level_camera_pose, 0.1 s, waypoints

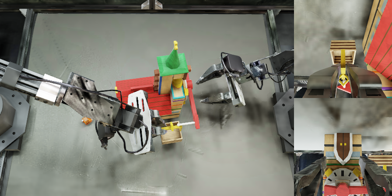R 162 770 341, -86 50 -12, 14 0 -99, 54. L 41 722 212, 51 86 8, -14 -1 99, 8. Camera 839, 0 92 38, 100 0 0
R540693335414550488514500401054 L510680303551586508486499599008

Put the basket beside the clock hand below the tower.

R540692335414550489513501401054 L511681303550586508485500599000
